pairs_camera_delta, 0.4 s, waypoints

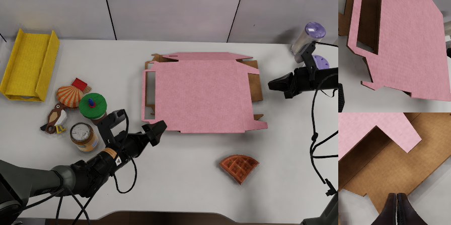R 319 -85 911, -74 4 67, 56 -52 65, 0. L -51 49 782, 58 -42 70, 62 -33 -71, 96. Camera 863, 1 -40 -91

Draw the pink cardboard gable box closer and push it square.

R: position x=+0 y=+0 z=+0 rotation rx=+0.1 ry=+0.0 rz=+0.0 | L: position x=+1 y=+5 z=+2 rotation rx=-0.1 ry=+0.0 rz=+0.8 grip=-1
